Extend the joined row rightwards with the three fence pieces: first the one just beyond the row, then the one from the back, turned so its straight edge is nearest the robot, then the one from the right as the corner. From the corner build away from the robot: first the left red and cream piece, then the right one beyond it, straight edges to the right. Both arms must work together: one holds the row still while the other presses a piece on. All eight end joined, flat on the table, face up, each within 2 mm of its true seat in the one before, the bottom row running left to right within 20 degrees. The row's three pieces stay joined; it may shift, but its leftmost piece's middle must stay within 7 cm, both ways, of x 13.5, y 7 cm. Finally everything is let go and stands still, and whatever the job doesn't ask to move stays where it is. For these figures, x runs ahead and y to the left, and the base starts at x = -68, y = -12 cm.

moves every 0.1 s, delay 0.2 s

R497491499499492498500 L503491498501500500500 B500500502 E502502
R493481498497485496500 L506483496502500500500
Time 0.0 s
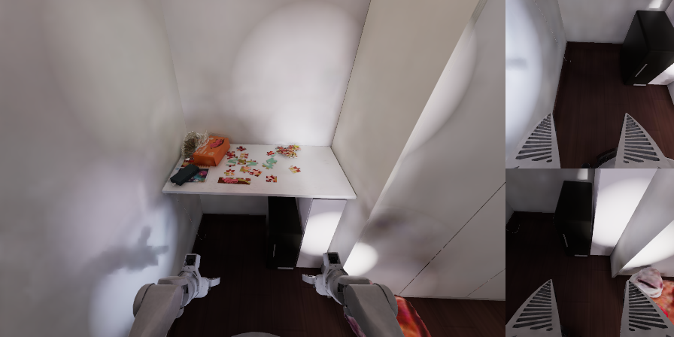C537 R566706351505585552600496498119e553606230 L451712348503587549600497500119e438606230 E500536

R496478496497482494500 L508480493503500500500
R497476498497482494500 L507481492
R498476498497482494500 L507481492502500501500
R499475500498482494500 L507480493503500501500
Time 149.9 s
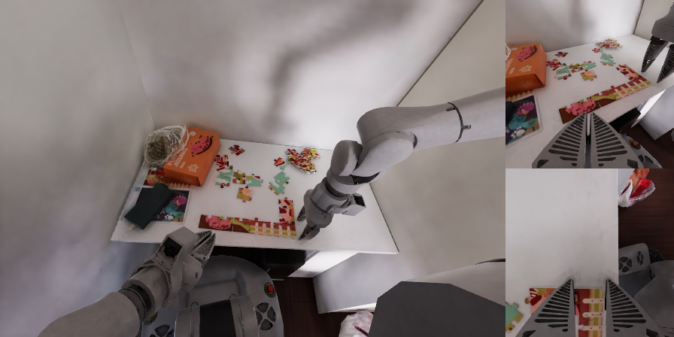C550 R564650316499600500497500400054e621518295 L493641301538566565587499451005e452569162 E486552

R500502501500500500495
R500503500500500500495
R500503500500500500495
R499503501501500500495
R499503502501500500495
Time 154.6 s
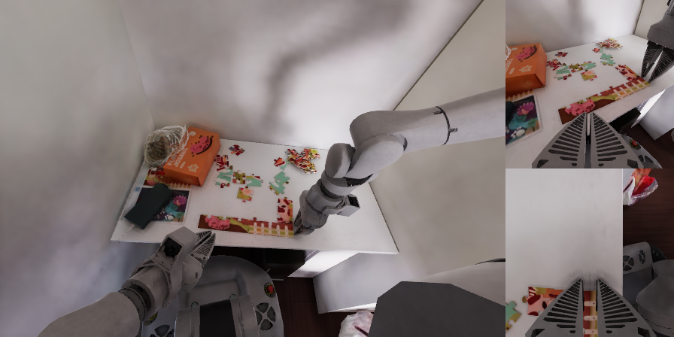C550 R562652317499600500497500400022e620521297 L493641301538566565587499451005e452569162 E486552

R500485499
R501474499
R499481503
R498493505
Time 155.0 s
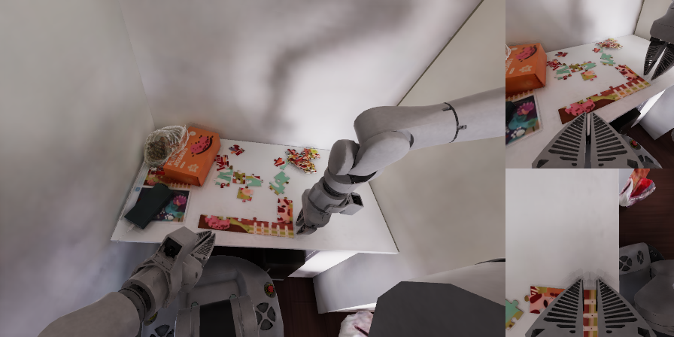C550 R562648316499600499497499400022e620519295 L493641301538566565587499451005e452569162 E486552

hold
hold
hold
R499500499e499500502
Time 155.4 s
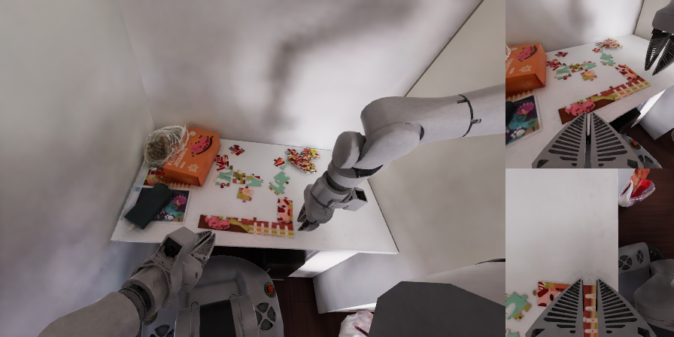C550 R562645317499600500497500400022e621518294 L493641301538566565587499451005e452569162 E486552

R495501498499501501500e499500502
R490502496499503503500e499501503
R483503497499506505500e499501503
R479503498498508506500e498502504
R475503500498509507500e498503504
R472502501498512508500e498503504
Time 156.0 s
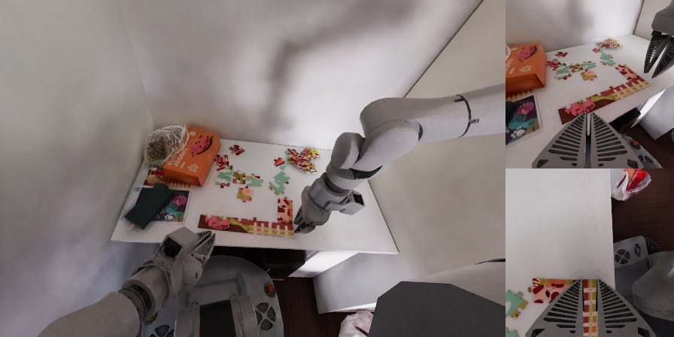C550 R558646315494600499491498400022e621518294 L493641301538566565587499451005e452569162 E486552

R469501505499514508500e497503505
R468500510499516508500e497503506
R470500512499519507500e497504505
R473499518499521507500e497504505
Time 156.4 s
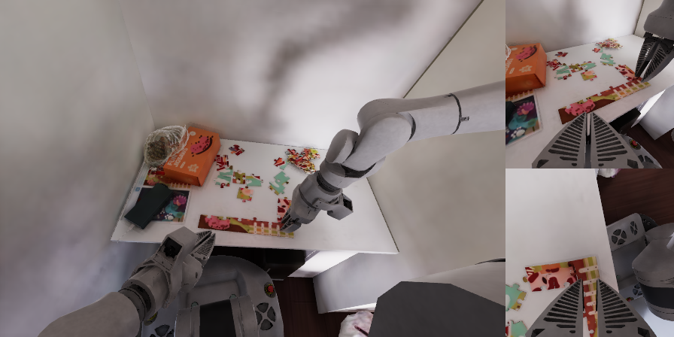C550 R547646315483599498473494404022e620519295 L493641301538566565587499451005e452569162 E486552

R477500521499523506500e498504504
R481499527500525504500e497504505
R487500529499526503500e497504505
R495501529499527501500e497504504
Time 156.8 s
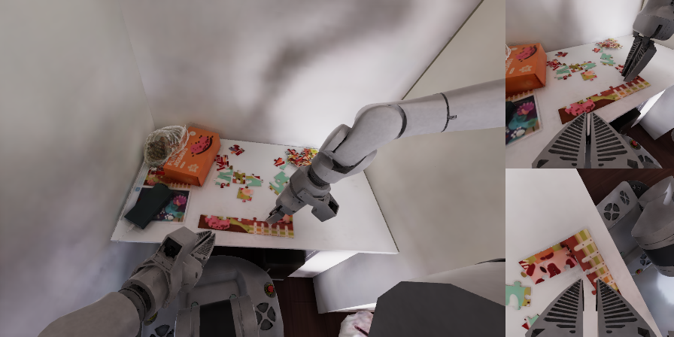C550 R537646322475597503445488417022e619520297 L493641301538566565587499451005e452569162 E486552

R502502530499528499500e497504504
R508504527497528498500e497505505
R514505524496527497500e497505505
R518506520496526495500e497504504
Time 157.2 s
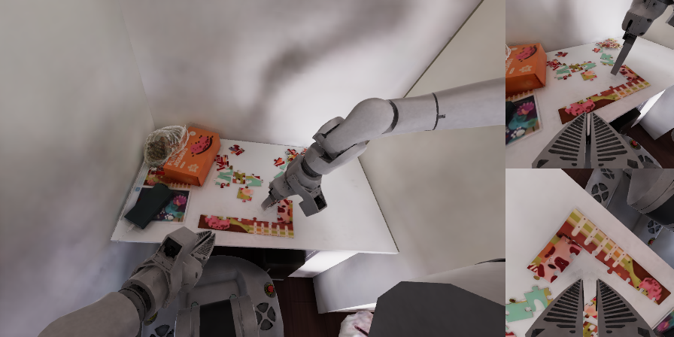C550 R536646331477597510417486445022e618522299 L493641301538566565587499451005e452569162 E486552

R521506515496525494500e497504504
R523507508495523494500e498504503
R522506505495521494500e498504503
R520505502495518494500e498503503
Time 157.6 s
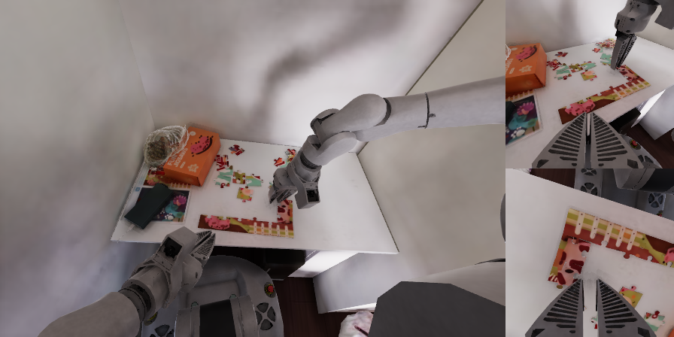C550 R544648337488599510403490480022e617523300 L493641301538566565587499451005e452569162 E486552

R518504499495515495500e498503503
R515503498495512496500e499502502
R511501498497509497500e499502502
R506501499498506498500e499501501
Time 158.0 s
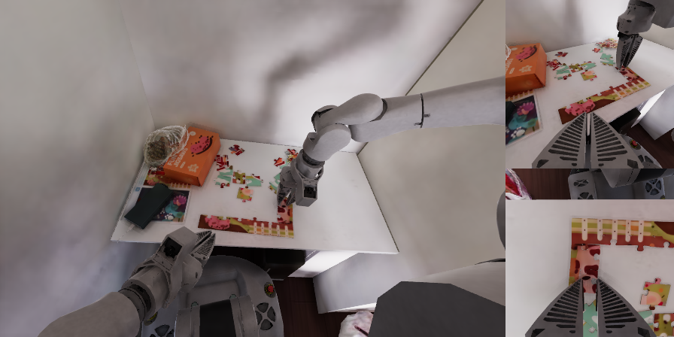C550 R551649336497600503400497504022e617524301 L493641301538566565587499451005e452569162 E486552

R502501500499503499500e499501501
R501501502
R500500502
R500500502
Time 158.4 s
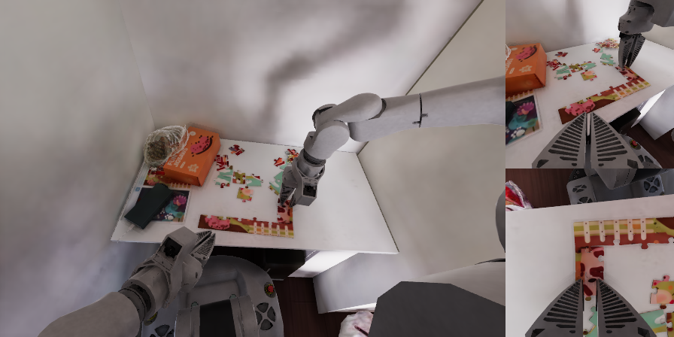C550 R553650335500600501401500511022e617525301 L493641301538566565587499451005e452569162 E486552

R500500503
hold
hold
hold
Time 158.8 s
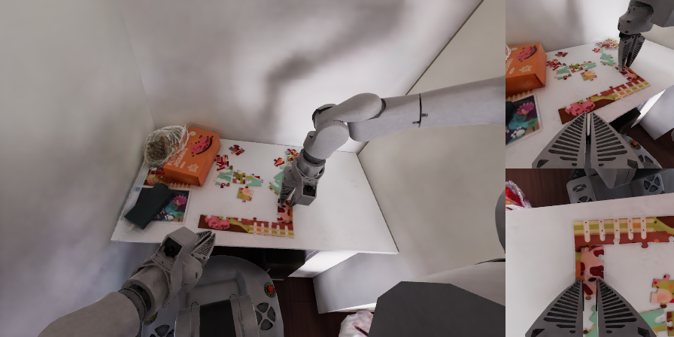C550 R553650336500600501401500511022e617525301 L493641301538566565587499451005e452569162 E486552

hold
R500501500500500500534
R500502500500500500534
R500503501500500500518
R500503501
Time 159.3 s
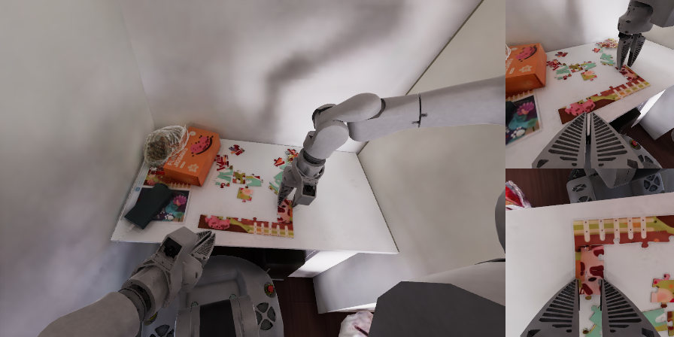C550 R553650336500600501401500511045e617525301 L493641301538566565587499451005e452569162 E486552

R499503501
R499503501
R499503501
R499502501
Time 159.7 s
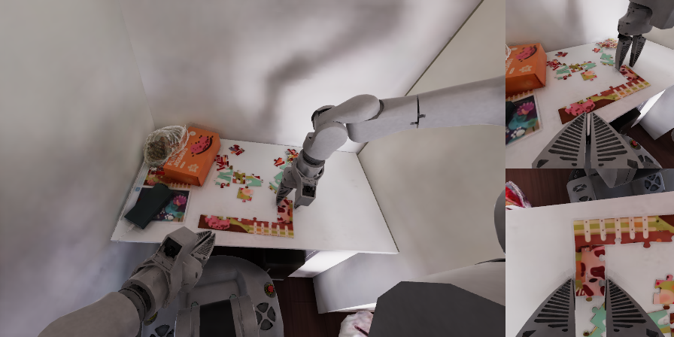C550 R553651335500600501401500511054e616525302 L493641301538566565587499451005e452569162 E486552

R499502502
R499503502e498496504
R499502502e498496503
R500501502
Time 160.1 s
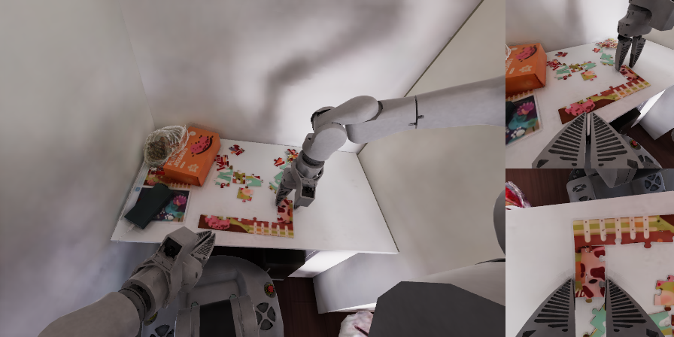C550 R553652335500600501401500511054e616525302 L493641301538566565587499451005e452569162 E486552

hold
R500501500
hold
hold
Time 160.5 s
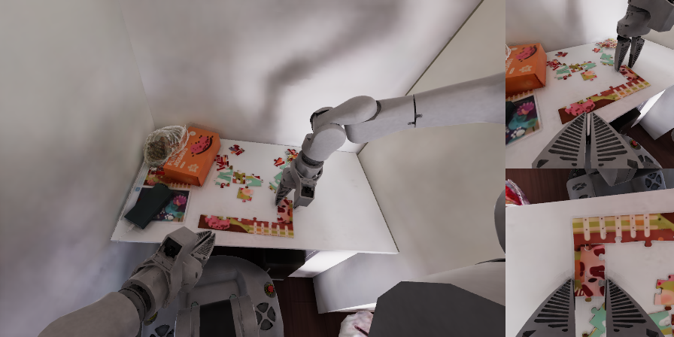C550 R553652336500600501401500511054e615525303 L493641301538566565587499451005e452569162 E486552

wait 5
R500501500500500500495
R500501500500500500495
R500501500500500500494
hold
hold
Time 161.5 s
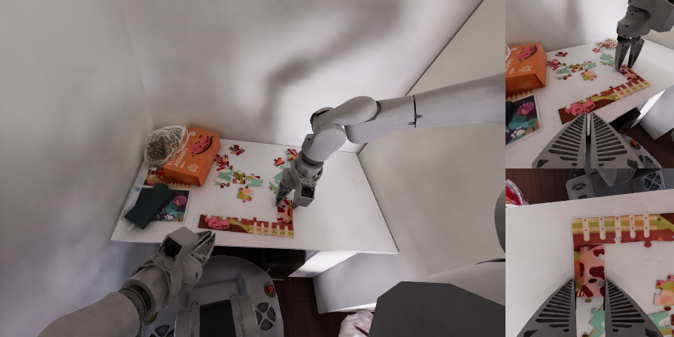C550 R553652336500600501401500511049e615525303 L493641301538566565587499451005e452569162 E486552

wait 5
R500500500500499500500
R499500500500497500500
R499500500500496500500
R498500500500496500500
R500500500500500500500 B500500500
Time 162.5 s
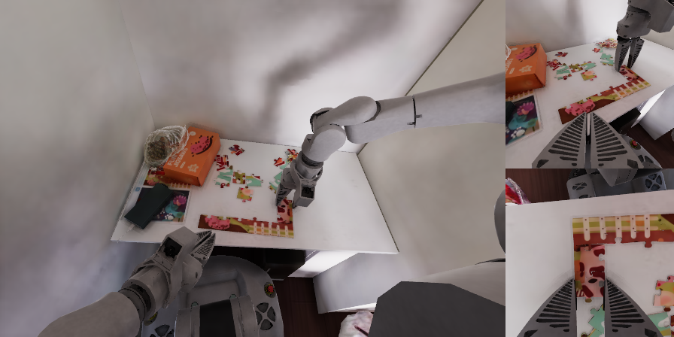C550 R553652336500600501401500510048e615525303 L493640301538566565587499451005e452569162 E486552

R500500500500500500500
R500499500
hold
hold
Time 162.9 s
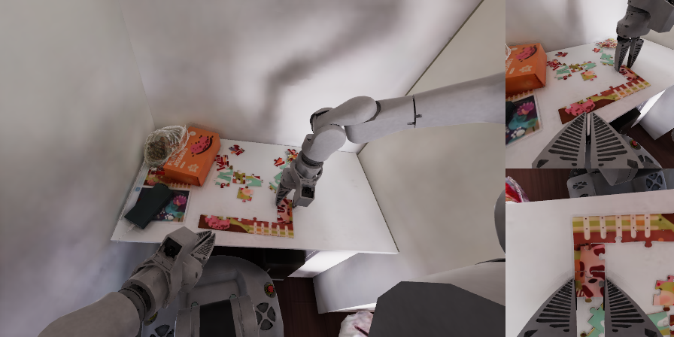C550 R553652336500600502400500509048e615525303 L493640301538566565587499451005e452569162 E486552

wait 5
R500500499500499500500
R499501499500498500500
R499501499500498500500
R498501499499497500500
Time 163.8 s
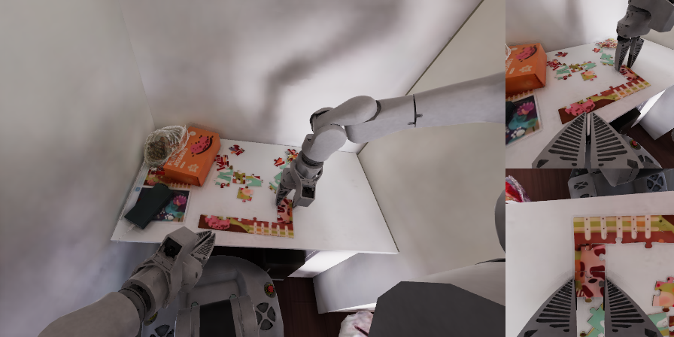C550 R553652336500600502400500508048e615524303 L493640301538566565587499451005e452569162 E486552

R498501499499497500500
R498501500
R497500499500498501500
R497500499500497501500
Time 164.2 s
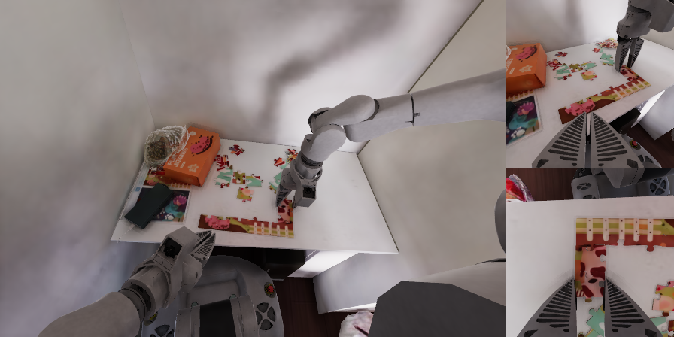C550 R553652336500600501400500504048e615524304 L493640301538566565587499451005e452569162 E486552

R497500500
R498500501
R498500501
R498500501
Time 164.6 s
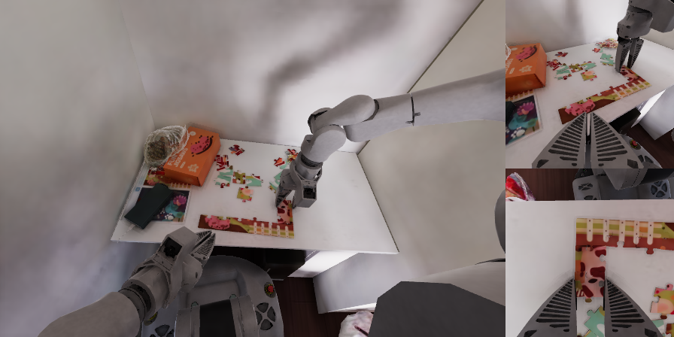C550 R553652335500600501400500502048e615524304 L493640301538566565587499451005e452569162 E486552

R498500501
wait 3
R500500501500500500506
R500500501500500500506
R500498501500500500505
R500496500
R500483500
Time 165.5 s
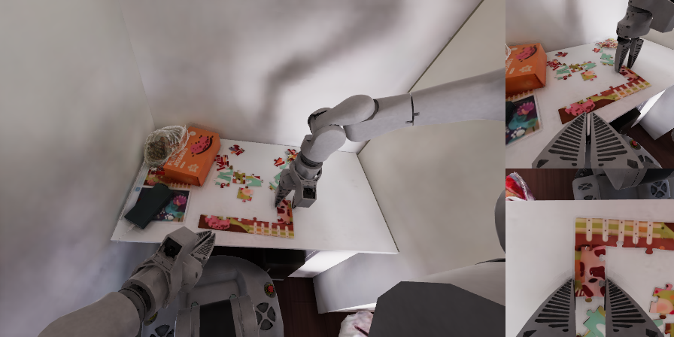C550 R552652335500600501400500501053e615524304 L493640301538566565587499451005e452569162 E486552

R500470499
R499463500
R500461501
R500476501
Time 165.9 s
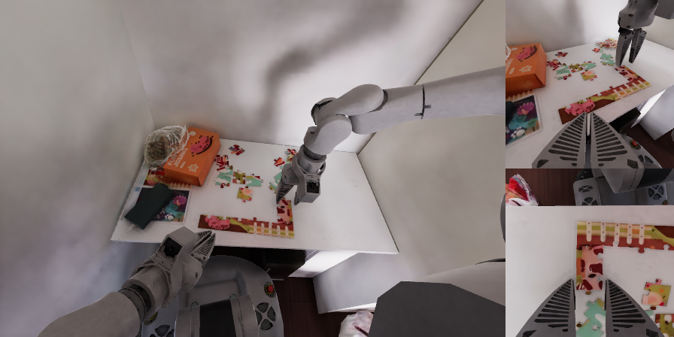C550 R552644336500600501400500501053e616522302 L493641301538566565587499451005e452569162 E486552

R500492501e500493500
R501499498e499495502
hold
hold
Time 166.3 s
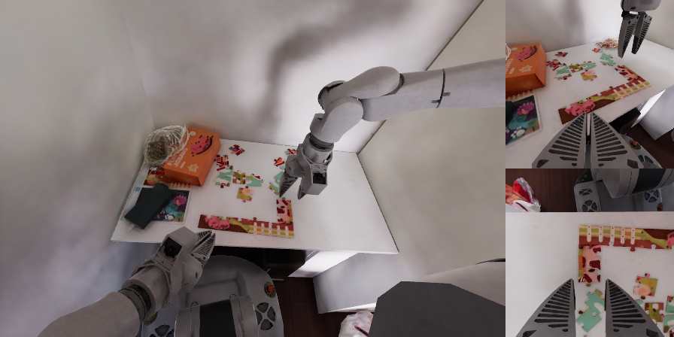C550 R552636336500600501400500501053e618519300 L493641301538566565587499451005e452569162 E486552

R500501498
hold
hold
hold
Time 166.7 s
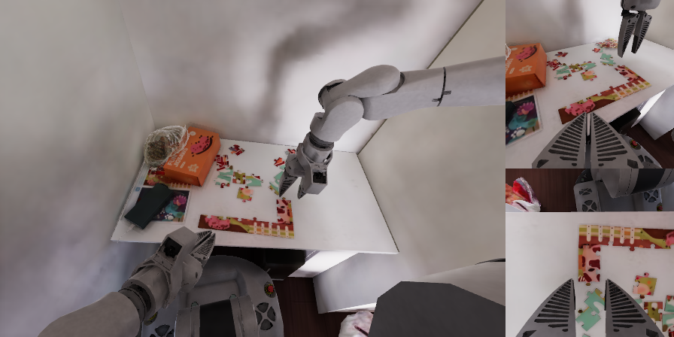C550 R552636336500600501400500501053e618518300 L493641301538566565587499451005e452569162 E486552

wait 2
R500505493e500501501
R500518476500500498500e501504499
R497528459501499497500e502509498
R493531440e503512495
R488524434499500501500e504512494
R485514442499501502500e504509494
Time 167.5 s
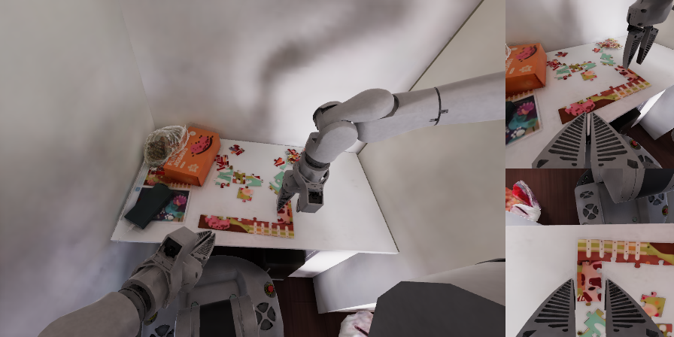C550 R551644324502600502400502501053e618520299 L493641301538566565587499451005e452569162 E486552

R487506462500502502500e502507497
R495503481e501503498
R499501496
hold
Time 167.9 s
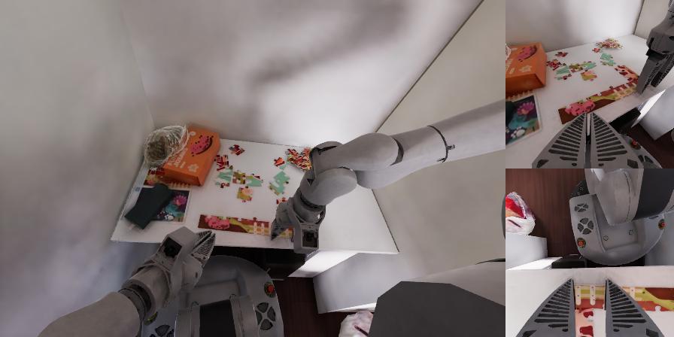C550 R547649304500600501400500503053e619524297 L493640301538566565587499451005e452569162 E486552

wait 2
R501501500
R501502501
R501503500
R500503500
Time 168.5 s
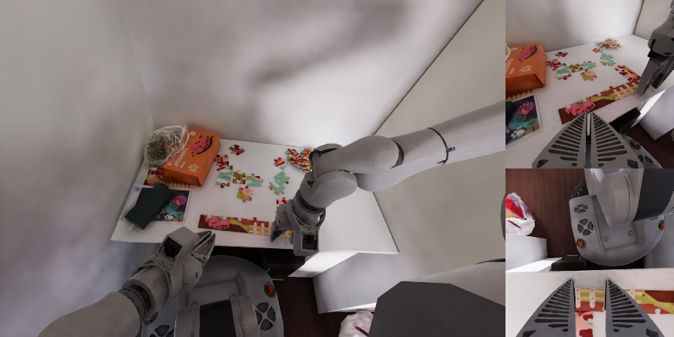C550 R547650304500600501400500503053e619524297 L493640301538566565587499451005e452569162 E486552

R500503501
R499503501
R499503502
R498503502e501504498
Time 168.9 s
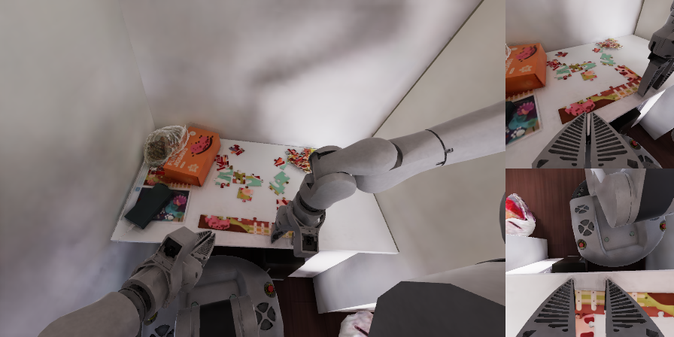C550 R547651303501600501400501503053e619524297 L493641301538566565587499451005e452569162 E486552

R498502503e502504497
R500502500
R500502500
hold
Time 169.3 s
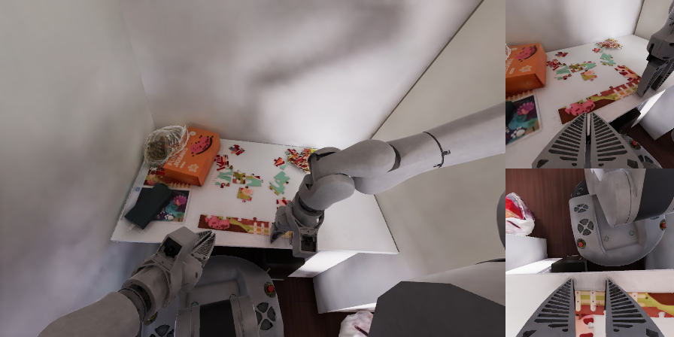C550 R547652303500600501400500504053e619525297 L493641301538566565587499451005e452569162 E486552

hold
R499501502
R499501502
hold
